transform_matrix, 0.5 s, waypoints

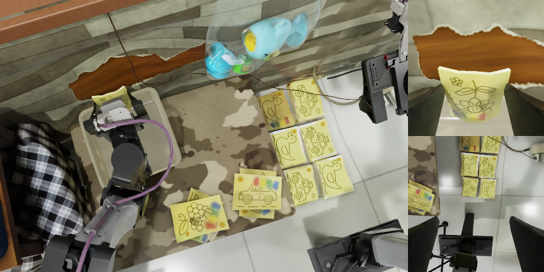R 280 -347 313, 47 3 -88, 2 -100 -2, 87. L 492 124 119, 100 7 -3, 7 -100 0, 72. Camera 180 14 948, 20 -7 -98, -31 -95 0
right matrix: 0.884 0.023 0.468 0.280 0.012 -1.000 0.027 -0.347 0.468 -0.018 -0.884 0.313; gripper: 0.087
left matrix: 0.029 0.068 0.997 0.492 0.004 -0.998 0.068 0.124 1.000 0.002 -0.029 0.119; gripper: 0.072

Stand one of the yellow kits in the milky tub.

right matrix: 0.883 0.023 0.468 0.280 0.012 -1.000 0.027 -0.347 0.468 -0.018 -0.883 0.313
left matrix: 0.051 0.050 0.997 0.491 -0.012 -0.999 0.051 0.121 0.999 -0.015 -0.050 0.103; gripper: 0.069
